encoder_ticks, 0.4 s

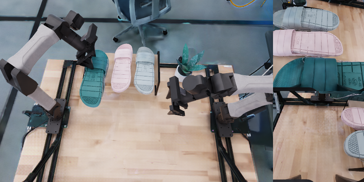R joints 0 72 72 -42 0 0, -13 -127 263, -3 73 -68, 100 3 0, 73. L joints 60 89 96 -80 39 48, 199 237 281, -14 -65 -74, -98 0 18, 70. Camera -314 23 1041, 43 0 -90, 2 -100 1
2046,2866,2863,1566,2044,2051,73,2728,3055,3136,1141,2490,2589,70

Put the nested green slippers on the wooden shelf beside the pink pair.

2046,2866,2863,1566,2044,2051,74,2786,3187,3230,1099,2504,2661,45
